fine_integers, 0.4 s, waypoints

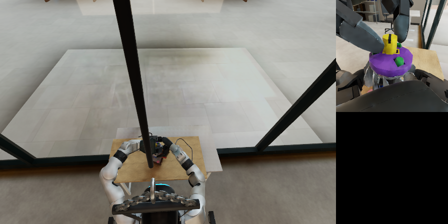R 371 29 199, -28 93 -25, 96 29 1, 80, tips -31 30 125, -33 122 124, -58 39 54. L 370 23 264, 60 -35 -72, -50 -87 1, 26, tips 14 62 126, 13 92 124, 46 35 50. Camera -75 -17 1056, 66 -4 -75, -5 -100 1
37076,2857,19900,-11351,-15432,-8912,7969,-3082,3021,12504,-3309,12171,12414,-5773,3881,5351,36962,2273,26436,26489,-6970,10665,2616,1360,6244,12573,1265,9161,12370,4638,3498,5036

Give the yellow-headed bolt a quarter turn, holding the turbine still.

37095,2844,19912,-11353,-15434,-8915,7180,-3083,3013,12503,-3327,12256,12403,-5772,3881,5349,36827,2260,26808,26462,-6961,10672,3285,1352,6292,12562,1250,9113,12355,4638,3498,5034
